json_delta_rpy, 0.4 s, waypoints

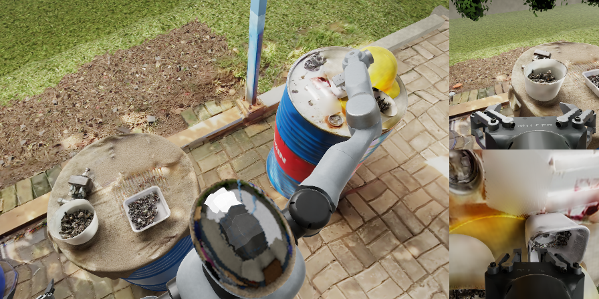R 377 -938 41, 11 -45 -89, 96 -17 20, 27. L 297 481 193, 77 -26 -59, -33 -94 -1, 102. Camera -81 80 1117, 42 -28 -87, -55 -83 0

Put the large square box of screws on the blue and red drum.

{"right": {"position": {"x": -2.7, "y": 51.7, "z": 55.6}, "rotation": {"roll": 0.4, "pitch": -0.4, "yaw": 2.5}}}
